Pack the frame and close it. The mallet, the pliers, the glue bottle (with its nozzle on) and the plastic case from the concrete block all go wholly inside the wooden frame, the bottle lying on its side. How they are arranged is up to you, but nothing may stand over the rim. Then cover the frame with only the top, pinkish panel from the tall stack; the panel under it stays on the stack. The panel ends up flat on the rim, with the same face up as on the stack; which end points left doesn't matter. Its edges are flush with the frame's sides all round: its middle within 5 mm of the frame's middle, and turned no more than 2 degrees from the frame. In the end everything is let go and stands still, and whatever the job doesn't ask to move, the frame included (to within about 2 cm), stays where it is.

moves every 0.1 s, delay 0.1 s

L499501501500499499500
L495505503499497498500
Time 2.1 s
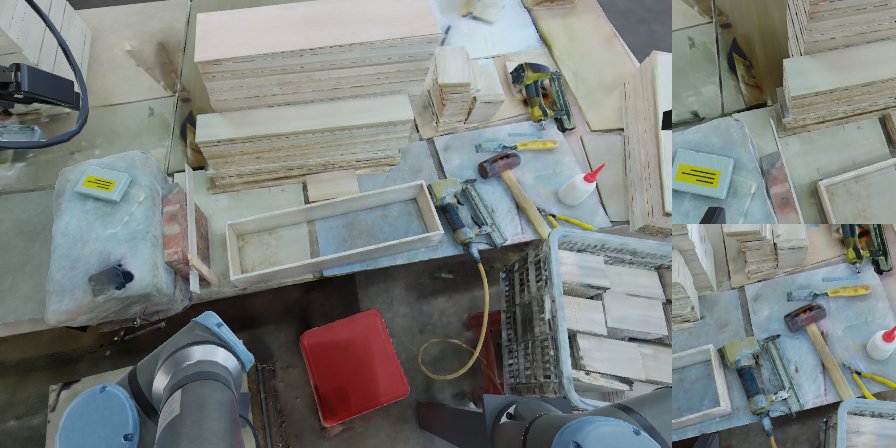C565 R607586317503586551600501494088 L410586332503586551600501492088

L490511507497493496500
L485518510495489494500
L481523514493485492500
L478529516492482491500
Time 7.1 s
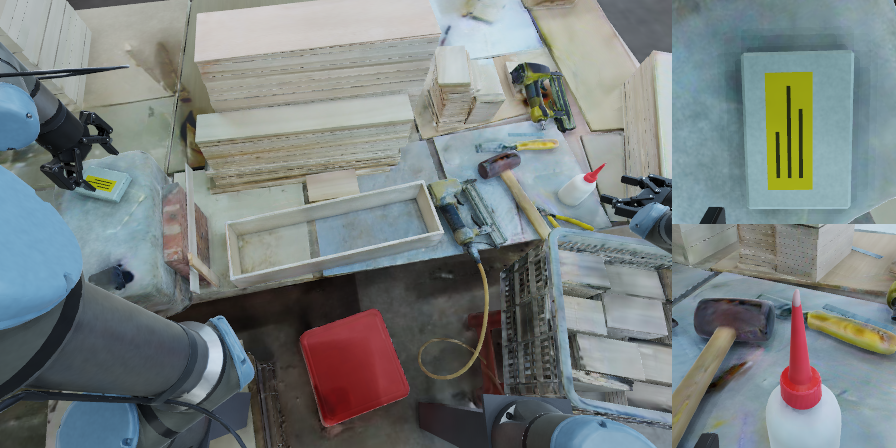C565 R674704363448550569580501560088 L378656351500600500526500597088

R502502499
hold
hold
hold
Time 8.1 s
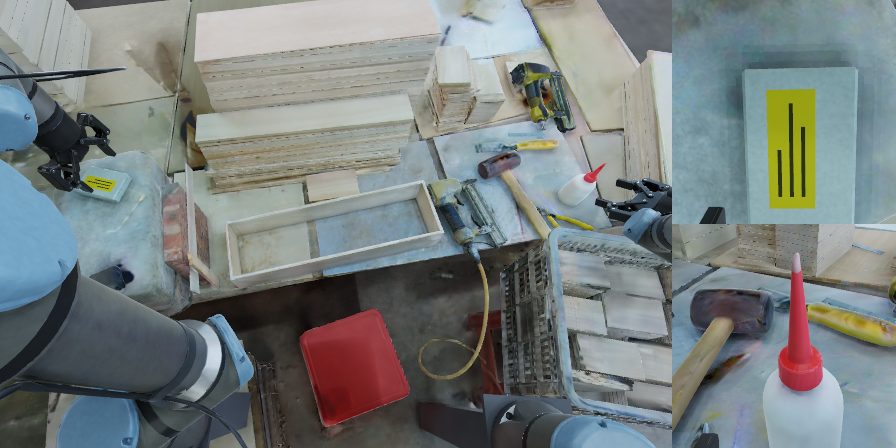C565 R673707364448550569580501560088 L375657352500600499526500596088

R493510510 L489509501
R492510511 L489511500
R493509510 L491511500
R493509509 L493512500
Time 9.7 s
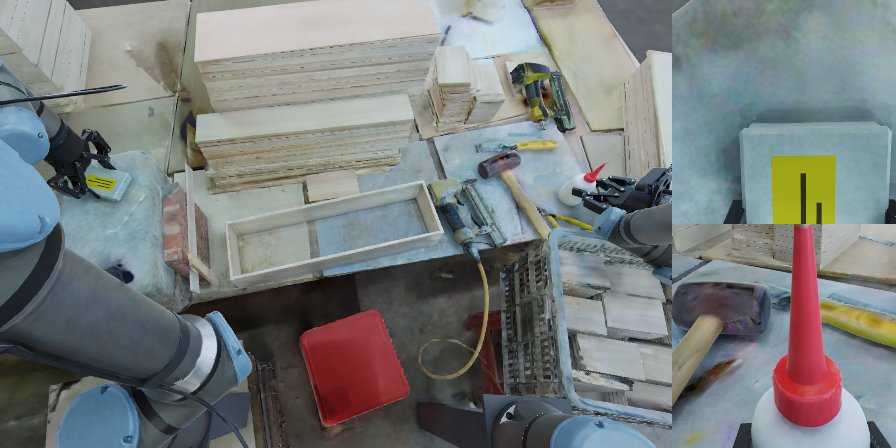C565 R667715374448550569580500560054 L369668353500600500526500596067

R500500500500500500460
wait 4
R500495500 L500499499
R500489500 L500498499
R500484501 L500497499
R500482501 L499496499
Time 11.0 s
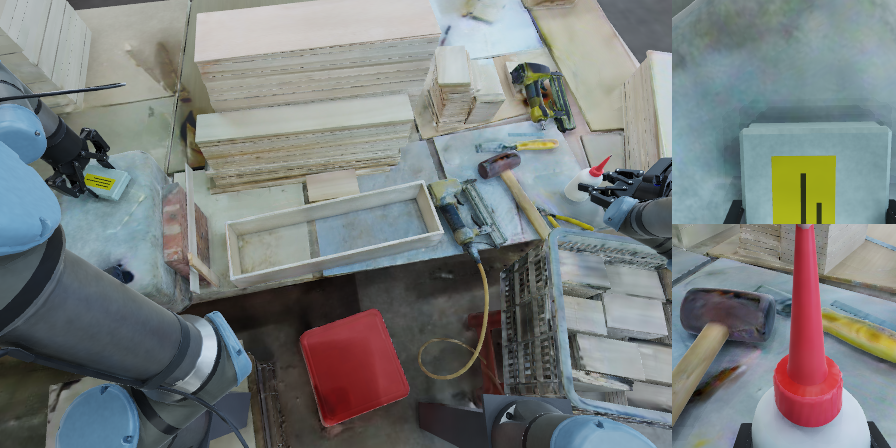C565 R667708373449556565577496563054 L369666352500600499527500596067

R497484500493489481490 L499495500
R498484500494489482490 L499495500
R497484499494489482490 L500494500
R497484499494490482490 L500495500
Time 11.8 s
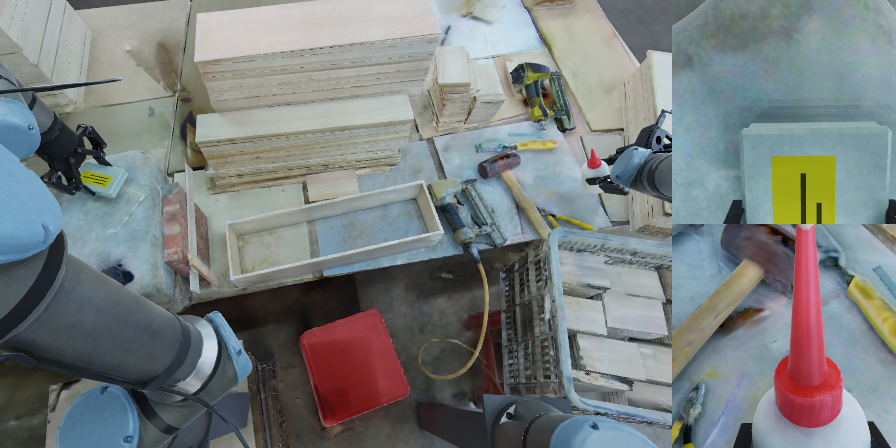C565 R665698372468585541552479583054 L369664352500600499526500596067

R496490500496493489490 L500496500
R496491500496494489490 L499496500
R496491500496493489490 L499496500
R495489500496493488490 L499496500
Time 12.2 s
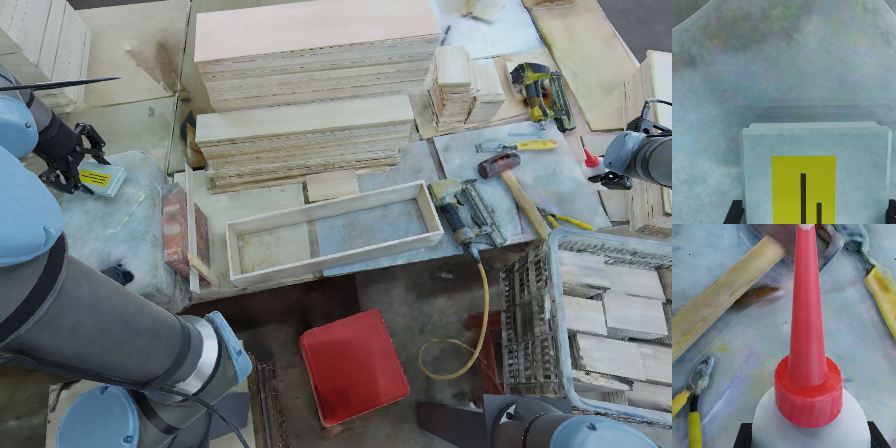C565 R663694372481593532538477590054 L369662352500600499526500596067

R496491500497494490490 L500496500500502500490
R496491499497494490490 L500497500
R496491500497494490490 L499497500500503500490
R496492500497495491490 L499497500501503500490
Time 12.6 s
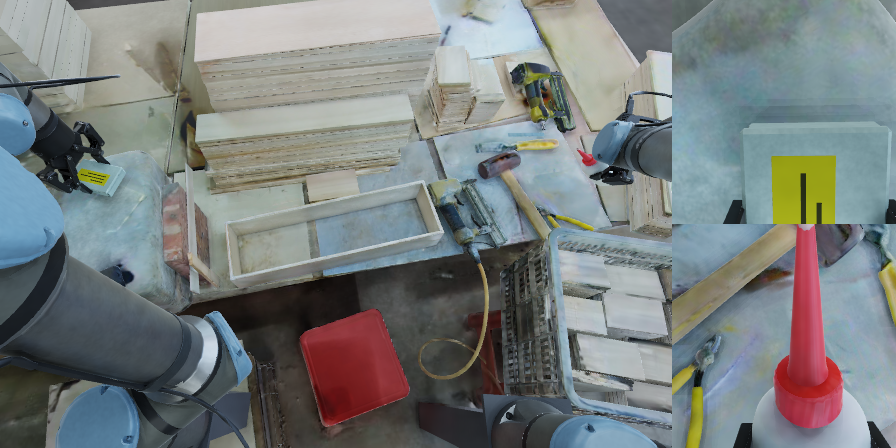C565 R662692372490596527529477593054 L369662352501600499528501596067

R496494500497496493490 L499497500501503500490
R496494499498496493490 L500497499
R497494500498496494490 L500498499500502500490
R497494500498496494490 L500498499
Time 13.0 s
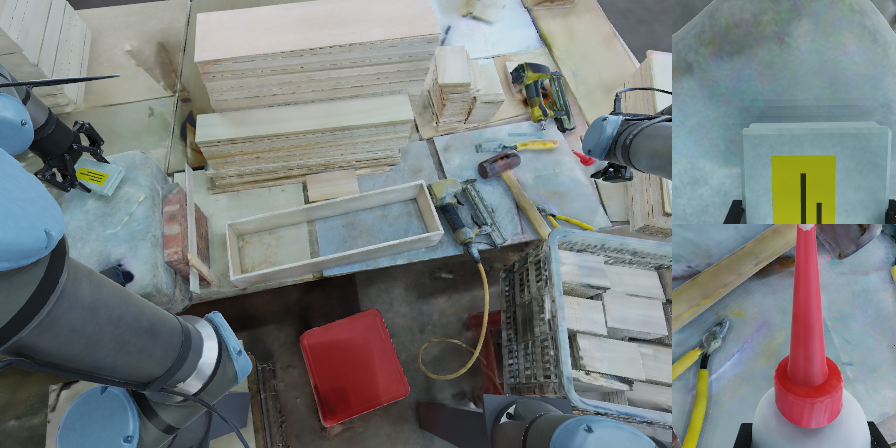C565 R661690371497597523522478595054 L369661353501600500531500595067

R498495501498497495490
R498494501499497495490 L499498500500501501490
R498496500499498496490 L499498500
R498496500499498496490 L500498500
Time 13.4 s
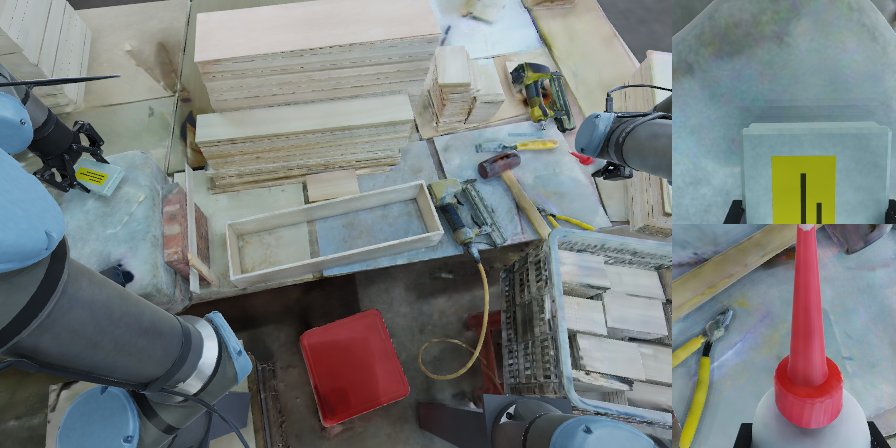C565 R660688371503598521517479596054 L369661352500600500533500594067

R498497500499498497490 L500498501500501500490
R498496500499498497490
R498496500499498497490 L500498500500502500490
R498496500499498497490
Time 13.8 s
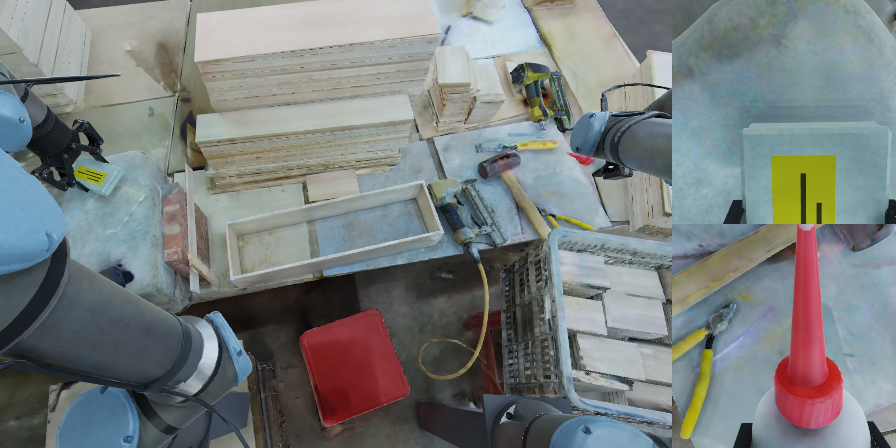C565 R660687371507598519513480597054 L369660352500600499534500594067

R498496500499498497490
R498496500499498497490 L500500500500501500490
R497496500499498496490 L500499500
R498497500499498496490
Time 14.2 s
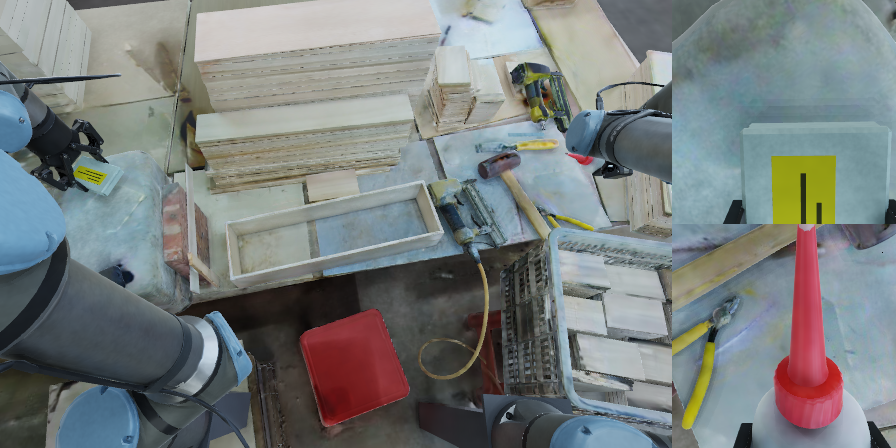C565 R659686371510598518510481598054 L369660352500600499536500593067

R498497500499498496490 L500499500500501500490
R498496500499498497490
R498497500
R499498501
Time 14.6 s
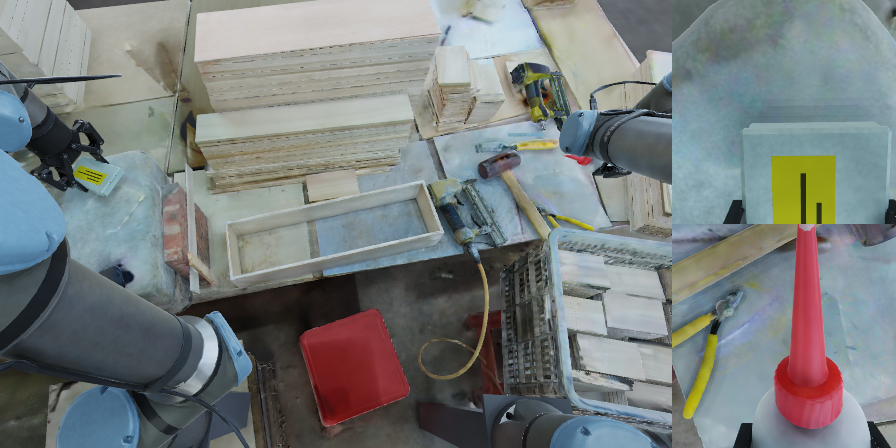C565 R659686371514598517507482598054 L369660352500600499536501593067

hold
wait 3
L525493498500509500490
L577481489500526500490
L621473475500541500490
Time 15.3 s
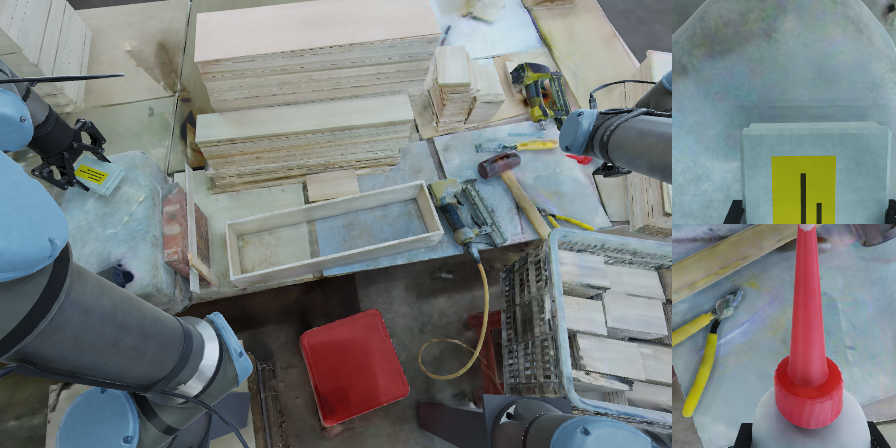C565 R659686371514598517507482598054 L374658352500600499543500590067

L610478470500538500490
L556490480500521500490
L515499493500506500490
hold
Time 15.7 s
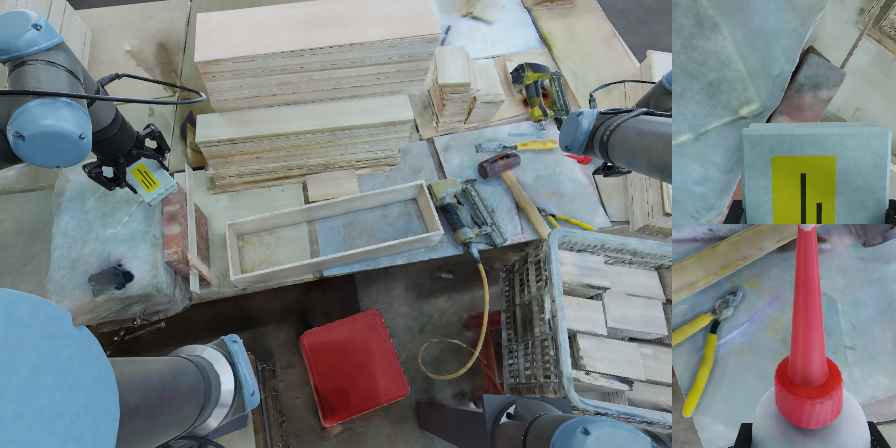C565 R659686371514598517507482598054 L406651344500600500573500568067

hold
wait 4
L503505502500501500490
L511518506500505500490
L525537511500510499490
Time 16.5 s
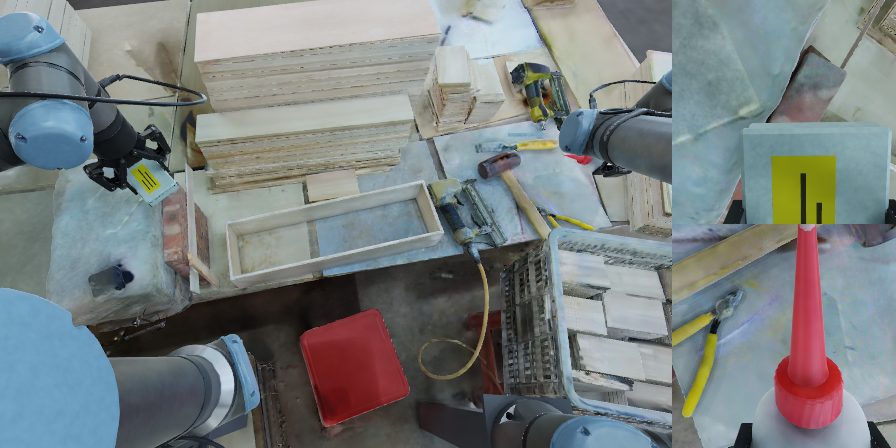C565 R659686371514598517507482598054 L407653344500600500574500567067

L540556512500514499490
L553568509500517500490
L561576502499520500490
L566578493499522500490
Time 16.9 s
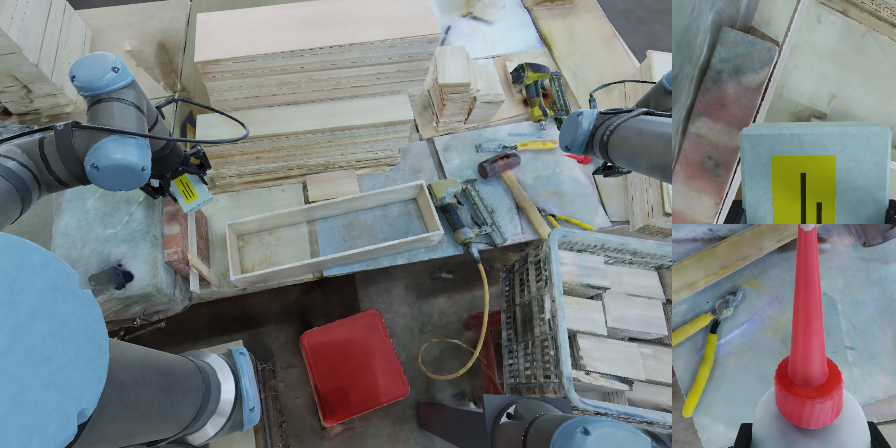C565 R659686371514598517507482598054 L421672348500600500585500553067

L565575484499521500490
L561567476500519500490
L552556473500517500490
L539542475500514500490
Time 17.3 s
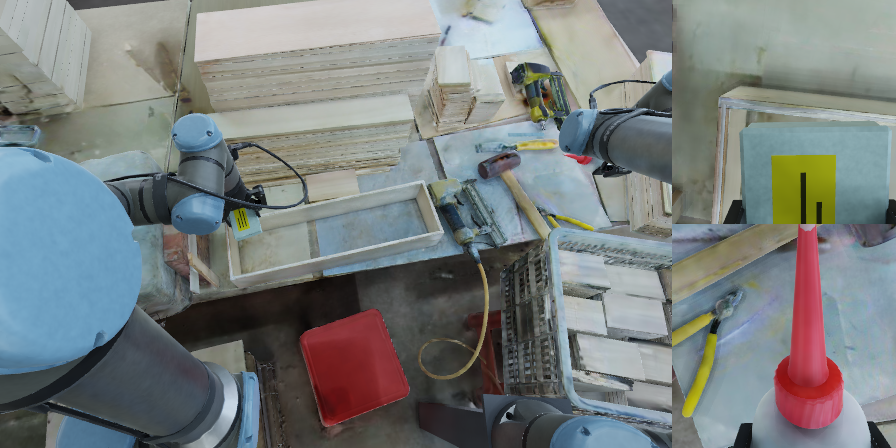C565 R659686371514598517507482598054 L444698341500600500595500530067

L525526483500509500490
L511512492500504500490
L503503498
hold
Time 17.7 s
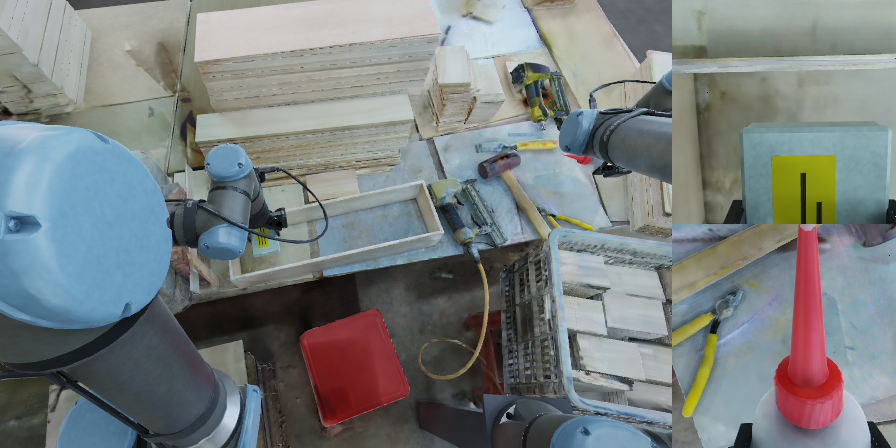C565 R659686371514598517507482598054 L452707336500600500598500520067

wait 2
R493501501
R474505505498499499490
R447512509495498498490
R420517511492497497490
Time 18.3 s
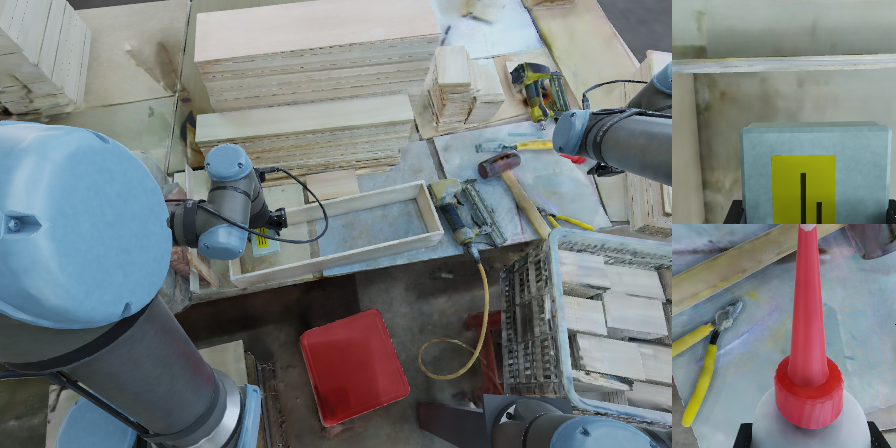C565 R650687373515598515506484599054 L452707336500600500598500520067

R399522508491496495490
R384523502491495493490
R376524493491494490490
R373522483492493488490
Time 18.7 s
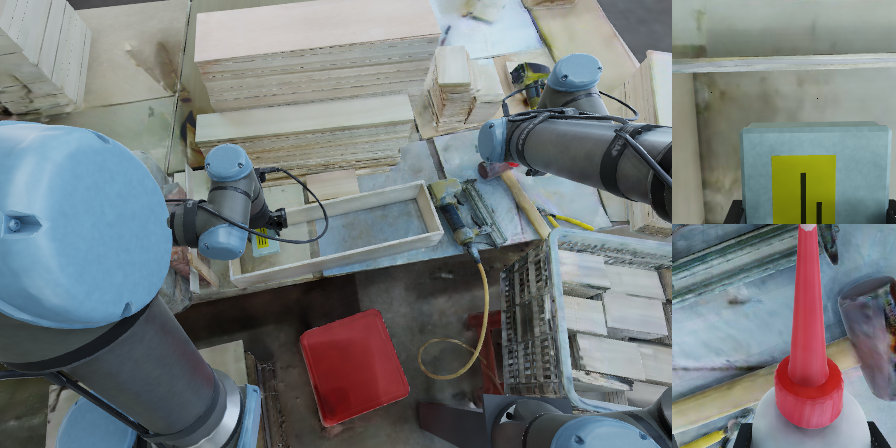C565 R610695375522597505499495600054 L452707336500600500598500520067

R377520474495492486490
R384517466498492485490
R396514462500491485490
R411510461501492486490
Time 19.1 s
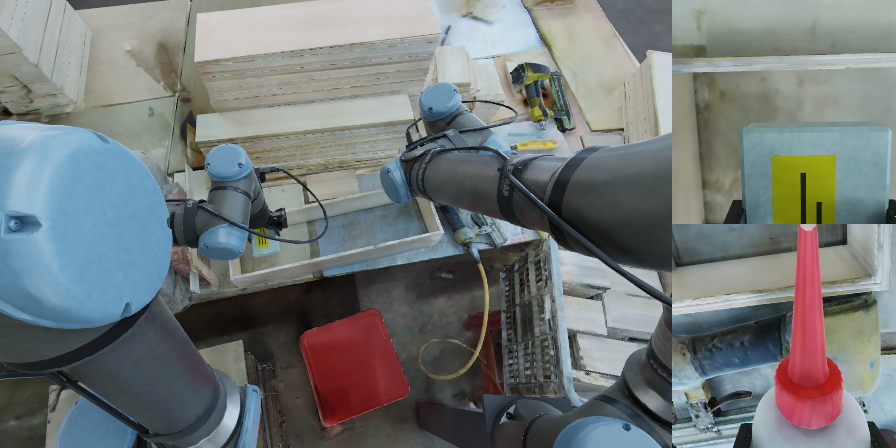C565 R567701365539592504488501599054 L452707336500600500598500520067

R429507465502492489490
R448505471503494492490
R469504481502496495490
R488502491501498497490
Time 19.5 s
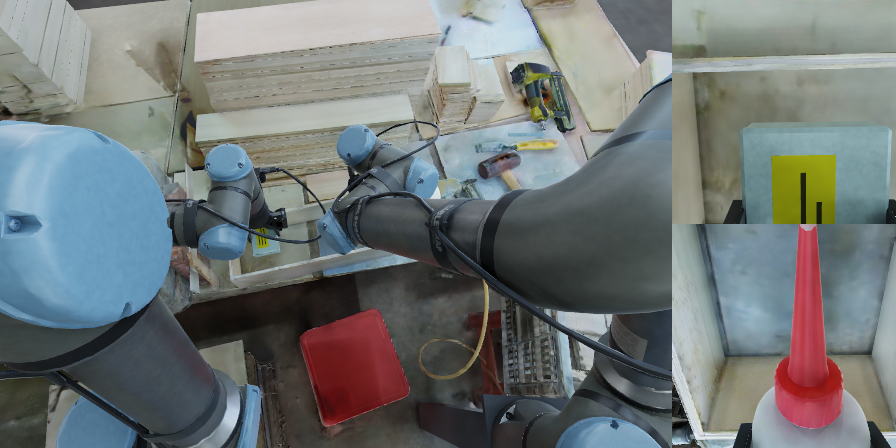C565 R545703355548587510480500598054 L452707336500600500598500520067

R498501498
hold
hold
hold
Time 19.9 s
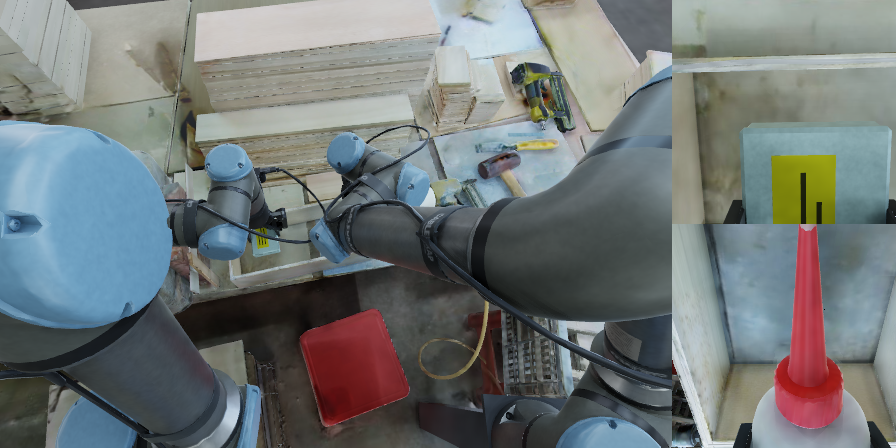C565 R544703354549587510479500598054 L452707336500600500598500520067

R499505500 L498504498
R496508501 L496508496500499500490
R496513501 L496513497
R498515501 L497515499
R500517500 L499517500
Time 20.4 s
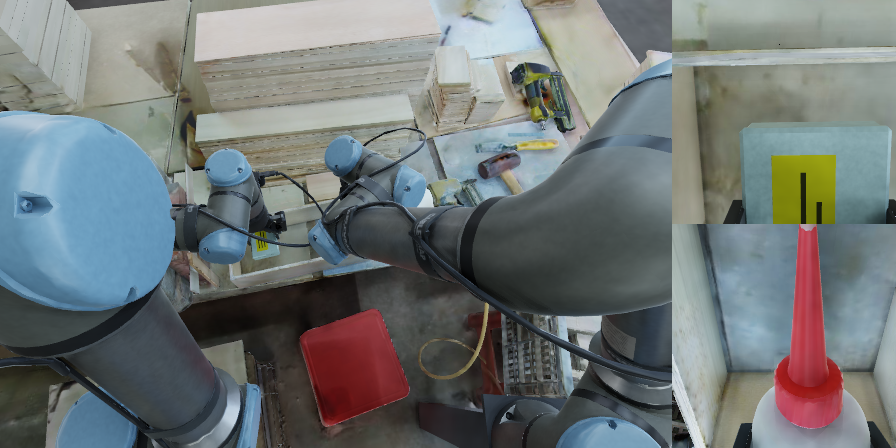C565 R543707355549587510479500598054 L451711335500600500598500521067

R501517500 L499517500
R501517499 L499516500
R501512499 L499511500
R501512499 L499512500
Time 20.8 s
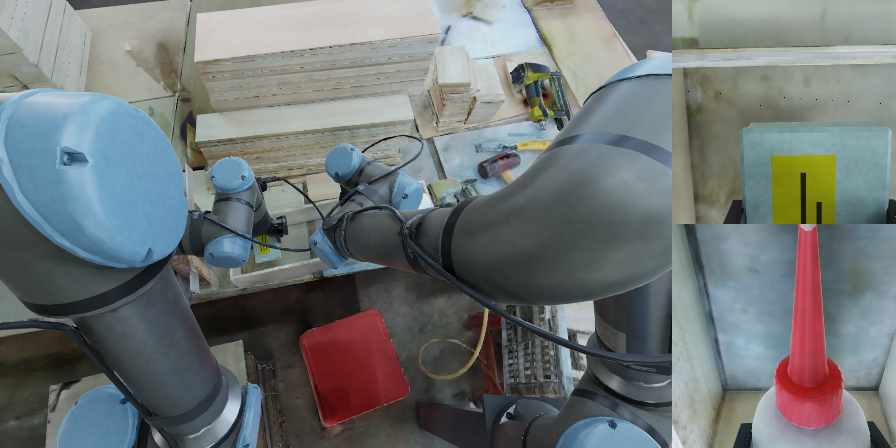C565 R543713354549587510479500598054 L451717335500600500598500521067

R500513500 L499513500
R500517500 L499517500
R500517500 L499516500
R500517500 L499517500
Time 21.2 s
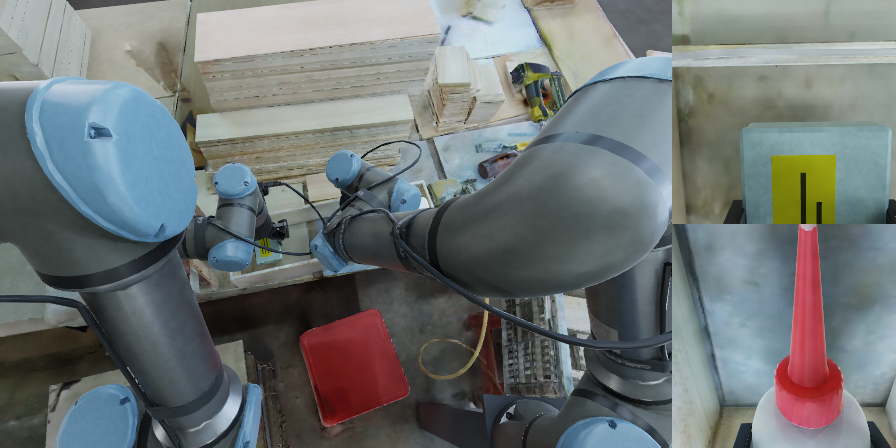C565 R543718354549586510479500598054 L451722335500600500598500521067

R500512500 L499511501
R500512500 L499512501
R500513500 L499512501
R500517500 L499517501
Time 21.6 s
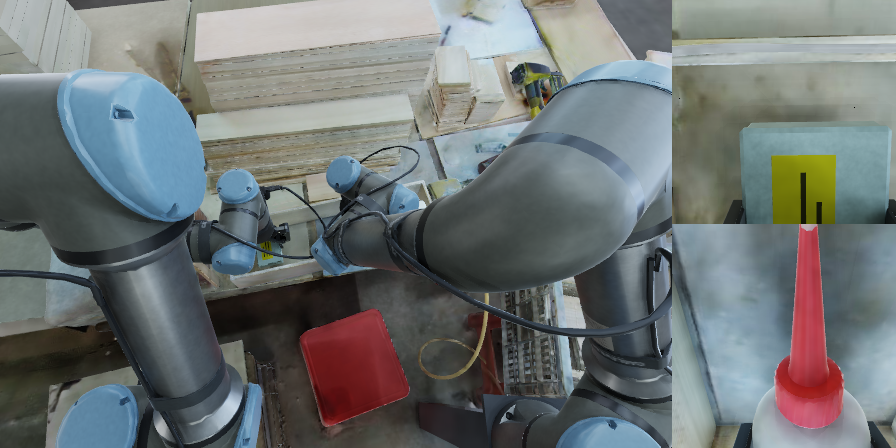C565 R543722354549586510479500598054 L451726335500600500598500521067

R500517500 L499516501
R500517500 L499516501
R500512500 L499511501
R500508500 L499507501
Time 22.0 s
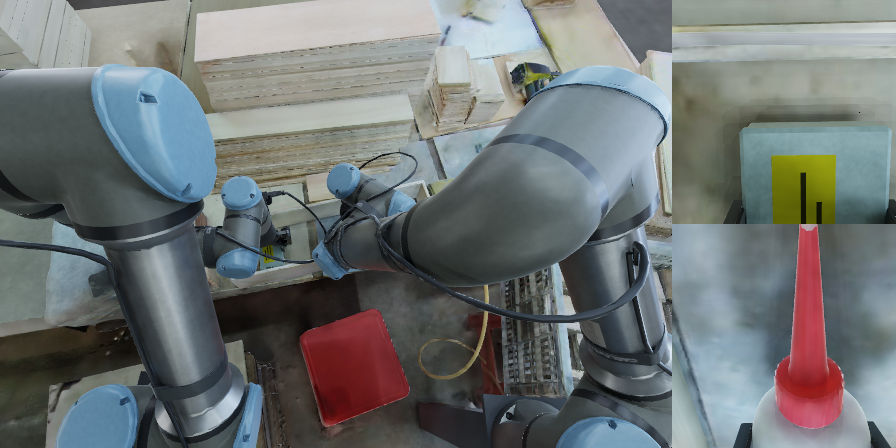C565 R543728354549586510479500598054 L451732334500600500598500521067

R500505500 L499505501
R500506500 L499505501
R500506500 L499506501
R500504500500500500514 L499503501500500500514
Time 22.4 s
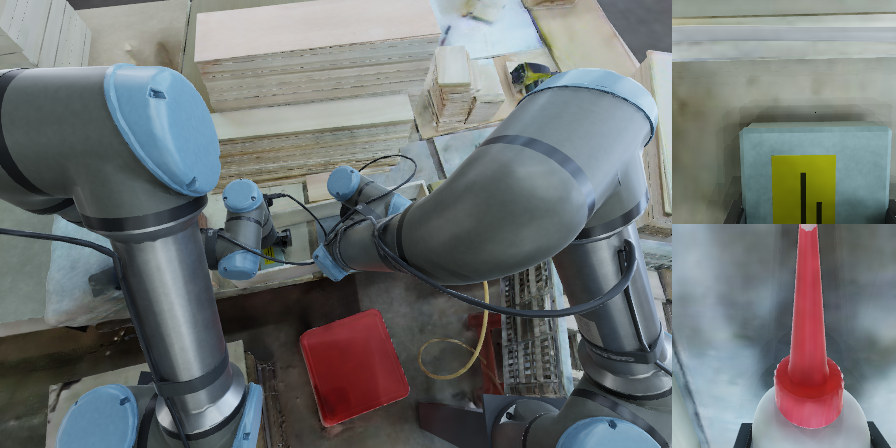C565 R543730354549586510479500598054 L451734335500600500598500521067

R500501500500500500515 L499502501500500500514
R500500500500500500515 L500500501500500500514
R500500500500500500511 L500499502500499500510
L500499501
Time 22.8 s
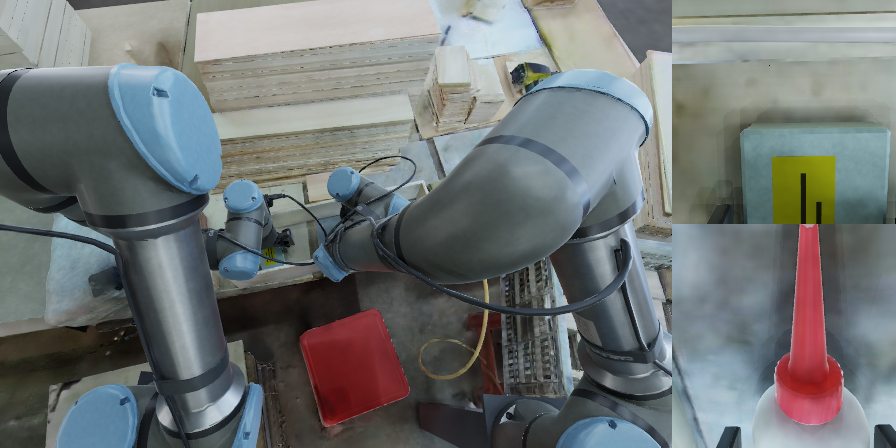C565 R543731354549586510479500598068 L451735335500600500598500521081

hold
hold
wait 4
R500495500 L499494500
R500490500 L499488500
